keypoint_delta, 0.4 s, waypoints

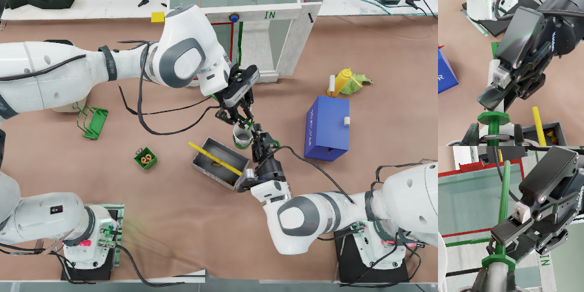R 105 727 308, -20 5 98, 17 -98 8, 18. L 67 714 331, 46 81 -37, -63 0 -78, 32. Camera 1037, -1 94 33, 100 1 0

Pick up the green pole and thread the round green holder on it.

R498499500506484503499520500 L506507501516501526477502476
